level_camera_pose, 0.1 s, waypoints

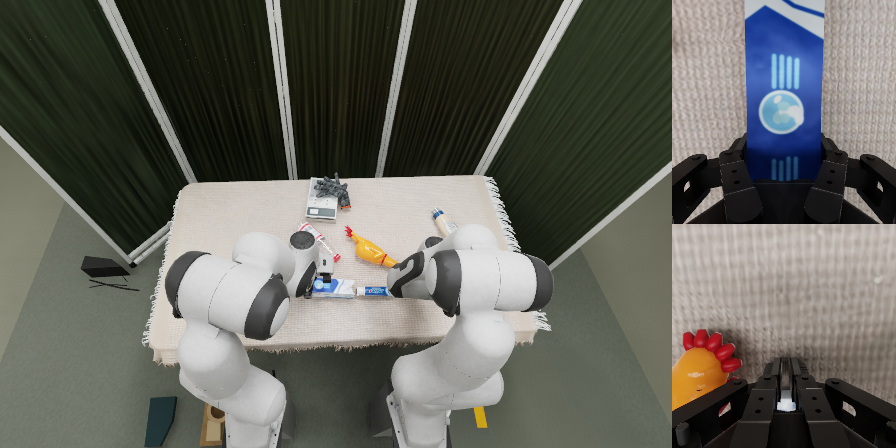R 310 1221 511, -1 100 0, 3 0 -100, 8. L -64 1192 508, 2 100 0, 2 0 -100, 52. Camera 1245, 2 84 54, 100 -3 0
R578805378499600500503500400008 L484798377502600500502500400052

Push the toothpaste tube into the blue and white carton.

R577805378499600500503500400008 L484798376502600501503500400013
